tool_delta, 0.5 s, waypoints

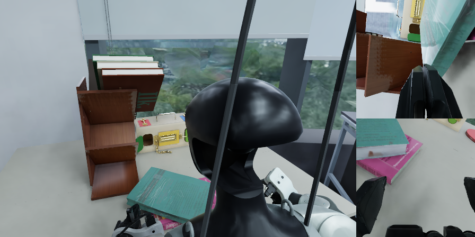R 227 434 493, -58 32 75, 70 -28 66, 81. L -116 468 467, 7 2 100, 13 99 -3, 0. Camera 541, 0 38 93, 100 0 0

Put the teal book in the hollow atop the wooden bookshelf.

L449517524481564521550
